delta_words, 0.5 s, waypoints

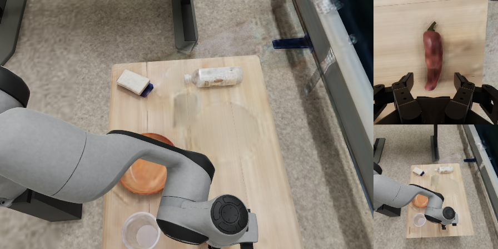R 63 859 78, -2 100 -2, -2 -2 -100, 65. Camera 931, -1 89 45, 100 1 0

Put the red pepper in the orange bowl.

R right 13 down 54 near 1 tipaway 1 ccw 1 tipright 1 open 1
